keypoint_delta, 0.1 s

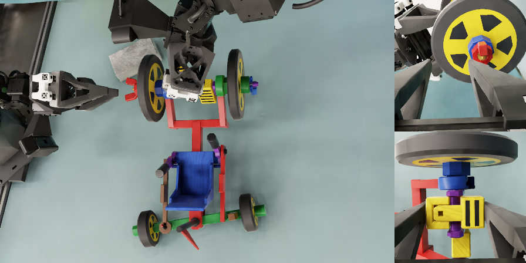R -188 556 331, -50 87 -2, 8 7 99, 50. L -322 552 324, 100 2 -10, 1 94 34, 34. Camera 707, -25 89 37, 96 27 0

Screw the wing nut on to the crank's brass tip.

R501515504505503510504502486 L492503501499512505503503504
